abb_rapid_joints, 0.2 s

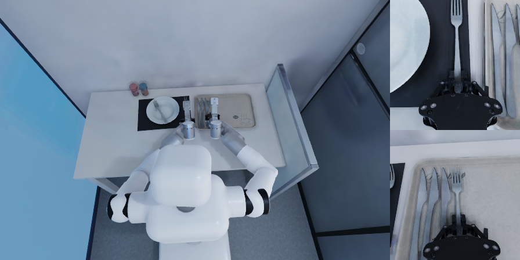R joints 38 27 -54 -84 72 27 -48, 599 -147 23, 77 0 -63, 0 -100 0, 9. L joints -37 1 51 -74 -66 33 64, 573 7 20, 71 5 -71, 6 -100 0, 12. Camera -121 -30 1165, 47 -1 -88, -3 -100 -1
T_ROB_R: MoveAbsJ [37.9,27.3,-53.9,-84.3,72.2,27.2,-48.4], vmax, fine, tool0;
T_ROB_R: g_MoveTo 8.7;
T_ROB_L: MoveAbsJ [-37.5,1.0,50.7,-74.0,-66.3,33.0,64.5], vmax, fine, tool0;
T_ROB_L: g_MoveTo 11.9;

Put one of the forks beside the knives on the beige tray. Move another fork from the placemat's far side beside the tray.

T_ROB_R: MoveAbsJ [37.7,27.1,-54.0,-84.2,72.2,27.1,-48.4], vmax, fine, tool0;
T_ROB_R: g_MoveTo 0.0;
T_ROB_L: MoveAbsJ [-37.3,1.0,50.9,-73.8,-66.1,32.7,64.2], vmax, fine, tool0;
T_ROB_L: g_MoveTo 0.0;
